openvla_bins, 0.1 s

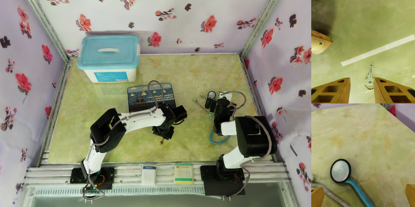R 353 -14 1042, 28 -53 80, 95 24 -18, 93. L 34 160 968, -2 48 88, 92 36 -17, 25. Camera 960, 0 -49 -87

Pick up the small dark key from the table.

128 128 128 128 128 128 255 129 128 128 128 128 128 64
